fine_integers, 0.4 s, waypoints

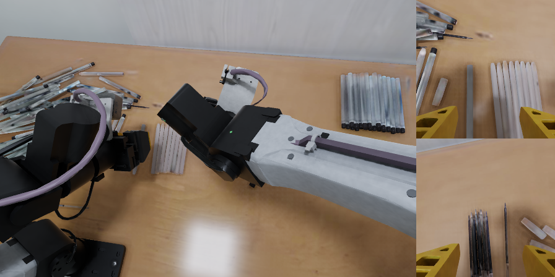R 313 35 94, 73 2 -68, -12 -98 -15, 49. L 234 228 89, 67 -12 -73, 2 -98 18, 50. Camera 56 6 554, 38 13 -91, 14 -99 -8
31310,3468,9373,-27859,2629,-12136,4948,23436,22782,8929,27844,1253,10667,5010

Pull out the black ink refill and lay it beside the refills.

31279,3411,9598,-27840,2637,-12140,5000,23884,22663,9611,27670,1241,10997,4991
